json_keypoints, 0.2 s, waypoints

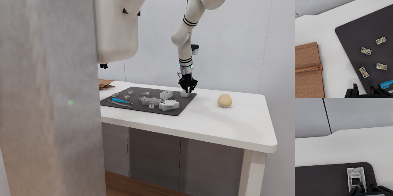R 521 -142 31, 53 0 -85, 0 -100 0, 13. L 345 240 157, 24 -11 -97, -42 -91 0, 27. Camera -517 -386 295, 87 40 -28, 41 -91 0
{"right": {"points": [457.2, -141.5, 132.4, 520.7, -125.2, 30.6, 520.7, -158.0, 30.6]}, "left": {"points": [316.6, 253.2, 272.7, 334.9, 218.8, 156.7, 354.9, 261.6, 156.8]}}

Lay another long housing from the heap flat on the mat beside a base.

{"right": {"points": [431.7, -126.6, 168.6, 494.0, -92.7, 65.7, 493.7, -162.3, 66.1]}, "left": {"points": [316.6, 254.2, 272.8, 334.8, 218.7, 157.1, 354.9, 262.1, 156.8]}}
